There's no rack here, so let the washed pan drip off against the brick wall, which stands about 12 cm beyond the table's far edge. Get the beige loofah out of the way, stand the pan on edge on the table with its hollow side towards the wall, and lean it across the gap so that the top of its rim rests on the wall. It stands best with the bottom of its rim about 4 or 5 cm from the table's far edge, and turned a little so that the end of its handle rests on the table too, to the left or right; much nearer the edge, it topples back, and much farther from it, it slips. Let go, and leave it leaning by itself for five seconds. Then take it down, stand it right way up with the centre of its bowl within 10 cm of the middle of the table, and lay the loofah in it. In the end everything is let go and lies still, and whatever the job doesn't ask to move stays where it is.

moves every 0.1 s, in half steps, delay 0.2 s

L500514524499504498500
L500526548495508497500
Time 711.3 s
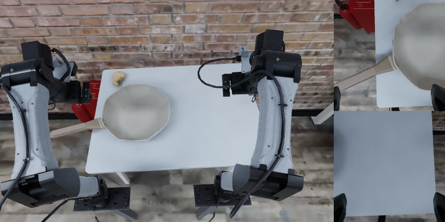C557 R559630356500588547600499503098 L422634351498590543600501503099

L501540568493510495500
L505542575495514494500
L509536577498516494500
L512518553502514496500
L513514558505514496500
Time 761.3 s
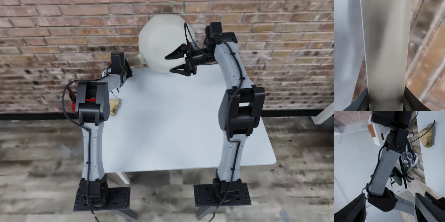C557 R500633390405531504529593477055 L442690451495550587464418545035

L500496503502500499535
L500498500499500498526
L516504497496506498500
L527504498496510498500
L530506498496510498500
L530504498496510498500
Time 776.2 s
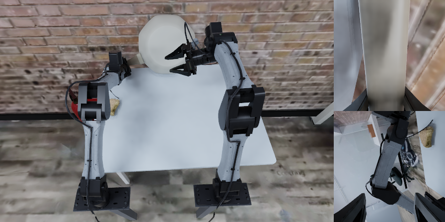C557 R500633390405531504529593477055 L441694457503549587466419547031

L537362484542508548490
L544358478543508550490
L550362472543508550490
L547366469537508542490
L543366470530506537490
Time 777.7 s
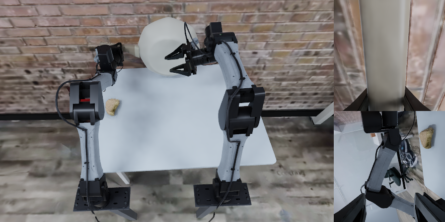C557 R500633390405531504530594481055 L435667460514513598503401513031

R485484471530486503500 L451362508534534484490
R489478472527488503500 L463366500530526482490
R487476469528486505500 L455362488531526484490
R483472465532486504500 L455352481534530487490
R482474468525488505500 L477358483529528485490
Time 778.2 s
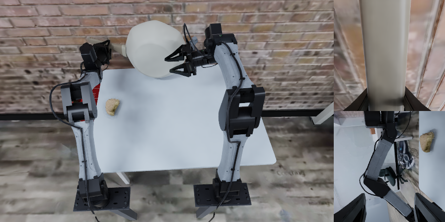C557 R499633389404529503529596496055 L421663462526505596507400503031

R481474466527486503500 L473358478527528485490
R478474463532484504500 L465354469528532489490
R481478466527486503500 L481362472522528486490
R478474463531484505500 L471360461523530490490
R481476466528486505500 L478366463521526487490
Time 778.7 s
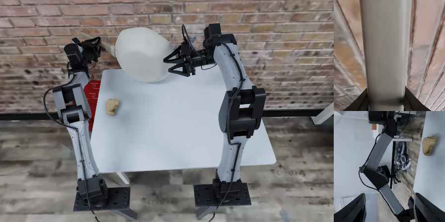C557 R498631386404528502528595511055 L413657461539496592514401490031

R479474460534484505500 L482366455520532493490
R476472457541480507500 L481372445519538497490
R472470453549478508500 L499378438516544500490
R471470451552476508500 L513390433511546504490
R471470451551478506500 L551412443500548497490
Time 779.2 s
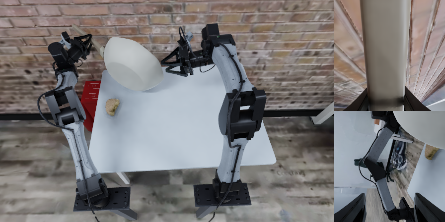C557 R495629382403526499524591534055 L407647453559488580521407470031

R474472451549478508500 L581434453492548494490
R479476457539482506500 L575450467485538489490
R481480463532486506500 L588468479476534484490
R484482466527488506500 L597472487474532483490
R484482466522488504500 L597476490471528482490
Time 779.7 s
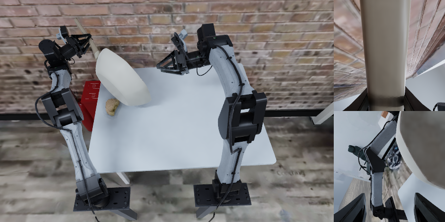C557 R492626378403524495517580557055 L416643446578491562519409463031

R487482469518490505500 L581474493471522482490
R488484471515490505500 L564474494470516481490
R488484471512492505500 L550474496470512481490
R488484471511492504500 L541476499469508479490
R489484472510492502500 L538478501469506479490
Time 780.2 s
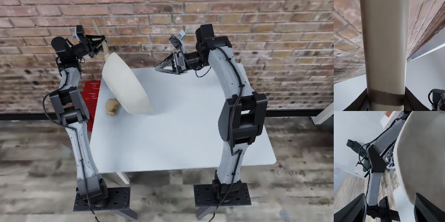C557 R491626377403524494514575564055 L430645444585493551514408463031

R490484474510494502500 L534478502466504479490
R490484477508494503500 L531478502466504479490
R490482477507494502500 L527478503466502479490
R490484477505496503500 L525478505466502479490
R494486481504496502500 L525480505465500478490
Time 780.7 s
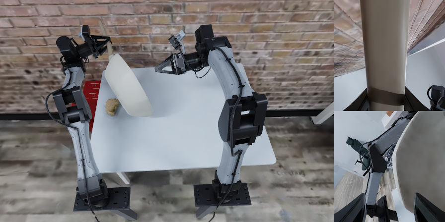C557 R490625375403523493513573567055 L435646444588493547512407464031

R497490487 L525480505463500479490
R499498496 L520476504466500479490
L515472505470498481490
L511472506467498481490
L508472506467496481490
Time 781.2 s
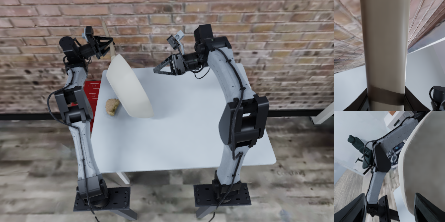C557 R489624373403523492511572569055 L437647443589494545511407466031

L508468506470496481490
L508468506470496481490
L507468505471496482490
L504468505471496482490
L500468503476496484490
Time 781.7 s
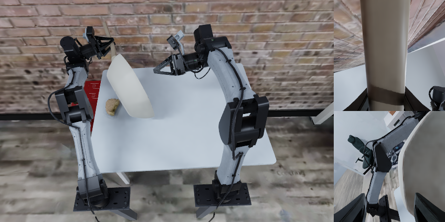C557 R489624373403523492511572568055 L439647444589494545509405469031

L497466500481496487490
R500504503 L496468495485498489490
R500504503 L499468493491500492490
R500504503 L501464492493502495490
R500504503 L502462490
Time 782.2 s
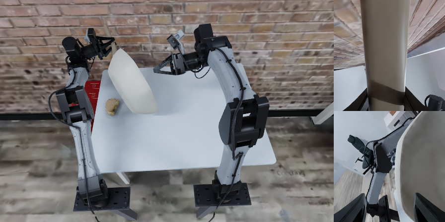C557 R489623373403523492511572569055 L438649446587494549504402479031

R500504503 L501468492
R500504503 L500482494
R500504503
L500510500
L500510500
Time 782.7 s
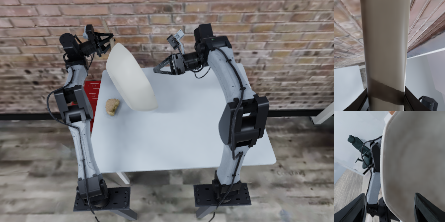C557 R489623373403523492511572569055 L439642444587493548503402480031

L500510500
L498510501
L498508501
L498508501
L500508503
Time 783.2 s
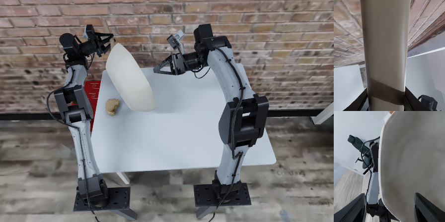C557 R489623373403523492511572568055 L439643444588493547503402479031

L500508503
L500508503
L500508503
L500506503
R478498496497502503500 L498506501
R458494491494504505500 L498506501
R444498475481504503500 L500506503
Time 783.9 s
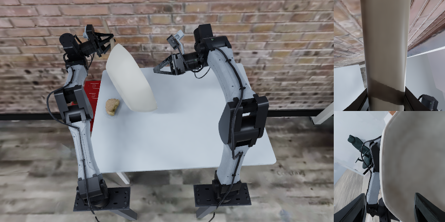C557 R488623375403522493510568572055 L439643444588493547504402479031

R446494465473506500500 L500506503
R468494472475508498500 L498506501
R474504483478508496500 L498506501
R475508490483510496500 L500506503
R472508490489508496500 L500506503
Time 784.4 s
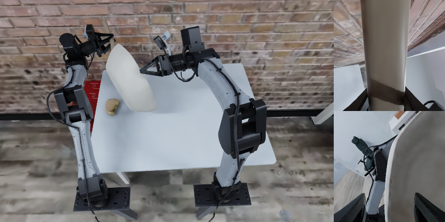C557 R476623372402518491506572569055 L439643444588493547504402479031

R481508490488508495500 L500506503
R488502492493508495500 L498508501
R489502494497508497500 L498508501
R486502493497506497500 L500510503
R489504494497506497500 L500508503
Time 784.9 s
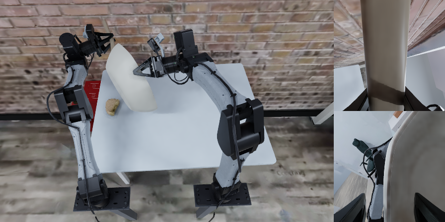C557 R471624371402518491507574567055 L439642444588493547504402478031

R490504495499506498500 L498508501
R489504496499508498500 L498508501
R493508495496508495500 L501506502
R499506496496506495500 L501506502
R503504497497506497500 L498506501
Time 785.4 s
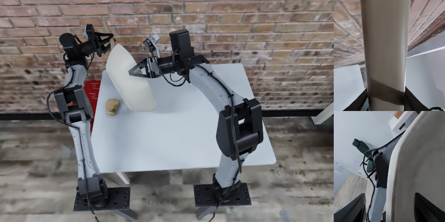C557 R468624371402518491507574567055 L439642444588493547504402478031

R504502499499506498500 L498504501
R504502499499506498500
R503502497500506497500
R505500496
R505496496
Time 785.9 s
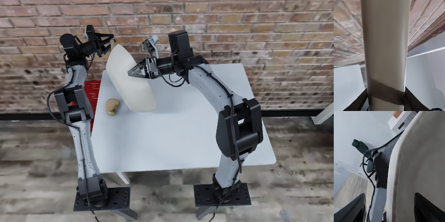C557 R468625371402519492509575565055 L439643444588493547504402479031

R502494496
R500496497
hold
hold
hold
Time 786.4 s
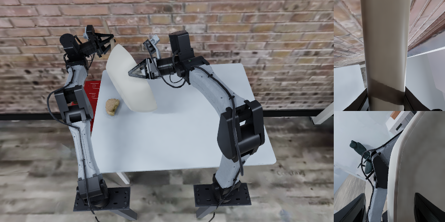C557 R468625370402519494511574566055 L439643444588493547504402479031

hold
R500500500500500500460
R500500500500500500460
R500500500500500500466
R500500500500500500484
R500498497498498501493
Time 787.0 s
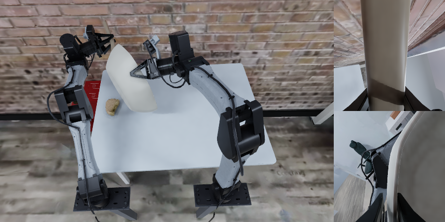C557 R468625371402520494511575566008 L439643444588493547503402479031

R502500499500500500493
R503500500500500500493
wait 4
L500498500503500500540
L500498500503500500540
R500496500 L502500499508500503540
R498478501507498505493 L500502497520500511530
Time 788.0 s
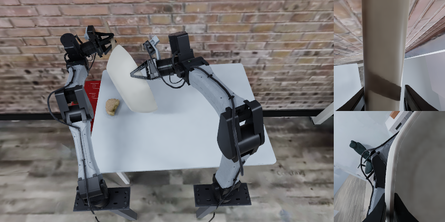C557 R468628370403521493512577563007 L440643445587493548497400491072

R498476501507498505493 L500502494526502515524
R499476498511496506493 L502504493526502515509
R497474497512494508493 L502504493523502514500
R497476497511494506493 L500508494519502513500
R499476496511494506493 L502508496515502511500
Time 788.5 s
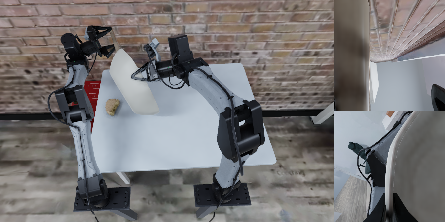C557 R468628370403522495514578561007 L439642445587492549498401487098

R499476496511494506493 L477510483509502508500
R499478496511494506493 L451512471507502505500
R499478496510494505493 L426512469501496502500
R499480496508496503493 L410510473493490498500
R500480497508496503493 L417500477492486497500
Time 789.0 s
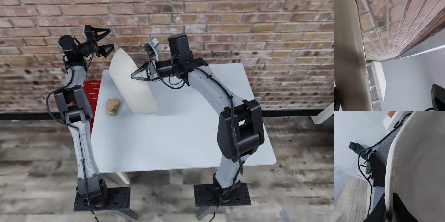C557 R468628370402521494513578561007 L434643442587491548504403476098

R502484496508498503493 L423486488496478498500
R500488497507498502493 L426476501500472500500
R502494499 L440474507504472502500
R491500487503504492493 L431480512505462506500
R480510475504506480493 L421492516501456507500
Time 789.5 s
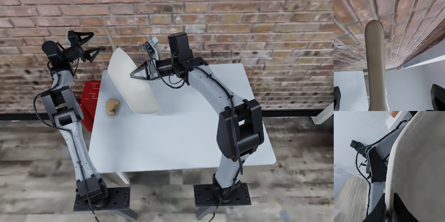C557 R468626370402520493510576565008 L417644441580493560505402481098

R478528463509512468493 L421498516502450517500
R476536454518514460493 L425502515503448524500
R489538457530516458493 L451510511501452534500
R507530462538516456493 L472518511496458541500
R523530472544516456493 L498530504493466546500
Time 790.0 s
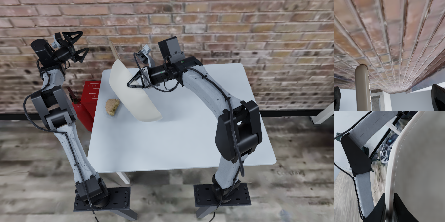C557 R463636363409541494528573562008 L403646444561502579515401492098

R536544477546516455493 L514538498489472552500
R544562483543516452493 L539546490485482553500
R552584487538516446493 L555548484484490554500
R560596490535516443493 L558548476482498555500
R565600496535516440493 L555550468479502555500
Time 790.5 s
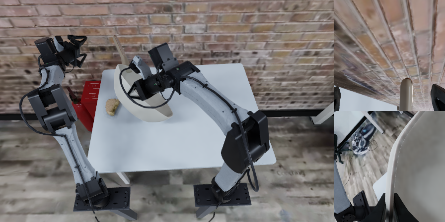C557 R466640356420560508543547577008 L406655443544528586540409510098

R574596502538516440493 L551548458481506554500
R580590507544514441493 L549548452481510554500
R584586509545512439493 L548546445479514552500
R588584516547510438493 L545544442478516551500
R592584523550508438493 L541542435478520548500
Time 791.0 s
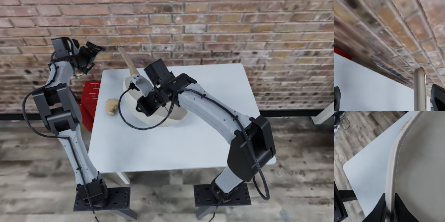C557 R473656352439577517550521584008 L417665435536554576565427521099

R596586525548508437493 L537542430478522548500
R599586525548506434493 L533538426477524547500
R603586524547504432493 L529538424476526545500
R606590527547502432493 L525534420477528544500
R609590527546500431493 L521532418476530542500
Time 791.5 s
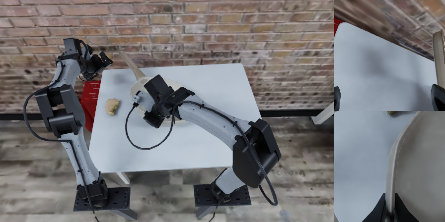C557 R481670351456586528543493590008 L425672421528575560585451522099

R600590527541504438493 L517530413475530541500
R590590525536508447493 L513526412475532541500
R579580524530514458493 L509524410475534538500
R575574519522520462493 L505522408473534536500
R574562515517524464493 L502516435481526527500
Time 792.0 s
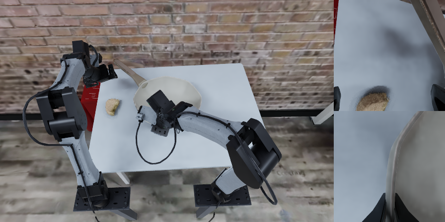C557 R486684352466586537528472592008 L428676405518590541596475511098

R571554512512526465493 L500516439484524524500
R571550512511528467493 L501516438482522521500
R570548510509528468493 L502516432479522521500
R570548510509528468493 L503510449485518516500
R569548512509528468493 L503510455488516513500
